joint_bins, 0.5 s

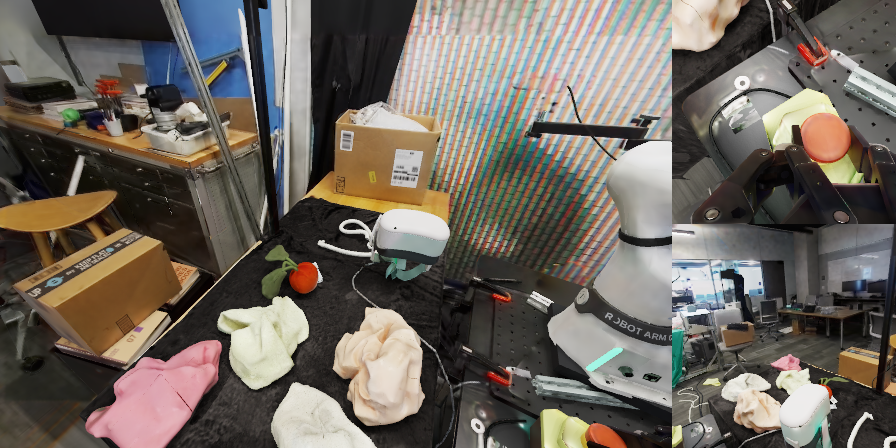R joints 51 -4 53 -164 -27 129 -19, 32 225 128, 49 -36 -79, -58 -81 1, 41. Camera 298 531 566, 40 -72 -56, -86 -50 3

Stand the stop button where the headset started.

127 128 129 128 128 128 128 3
